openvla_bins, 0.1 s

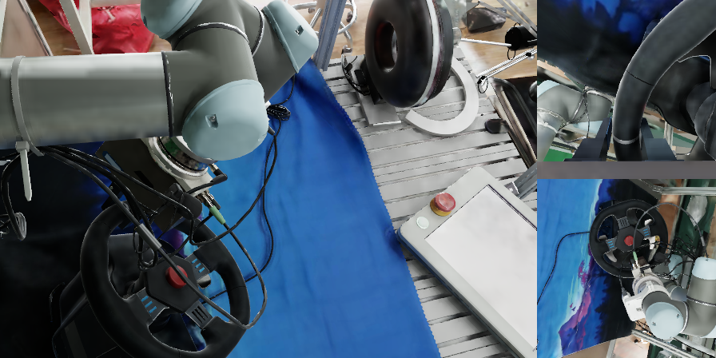R -221 54 672, -67 61 42, 64 76 -7, 28. Camera 830, 7 -45 -89

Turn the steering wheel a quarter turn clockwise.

129 128 130 125 130 130 42
